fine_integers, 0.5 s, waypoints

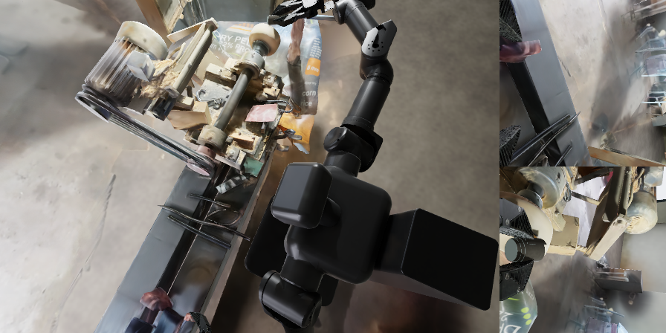R 419 -678 421, 79 51 -34, 54 -84 0, 26. L 268 443 316, 75 -29 -60, -38 -92 -3, 95. Camera 147 159 1214, 13 -28 -95, -91 -41 0
41868,-67762,42144,-22370,-6620,-15708,2596,26831,44286,31619,26300,-5465,13237,9460

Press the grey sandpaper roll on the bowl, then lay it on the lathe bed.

41630,-66554,41783,-22429,-6646,-15622,44,26831,44286,31619,26300,-5465,13237,9460
